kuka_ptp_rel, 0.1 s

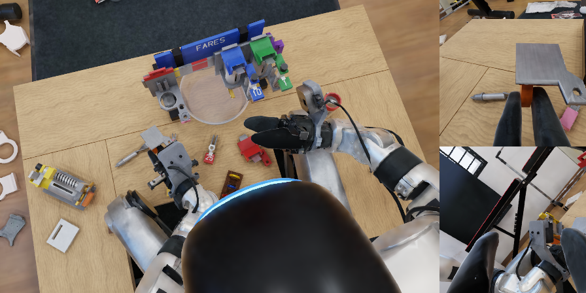R joints -18 -42 18 7 81 20 60, 235 -79 389, 38 91 17, 60 -11 -79, 52. L joints -33 20 -55 30 -34 -15 64, 310 105 232, 89 33 -31, 27 -94 -22, 9. Camera 118 34 942, 21 -9 -97, -38 -92 0

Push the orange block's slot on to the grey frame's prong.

R: GRIP(52.4)
L: PTP_REL {A1 0.11, A2 0.10, A3 -0.10, A4 -0.02, A5 -0.97, A6 -1.08, A7 -4.52}
L: GRIP(0.0)
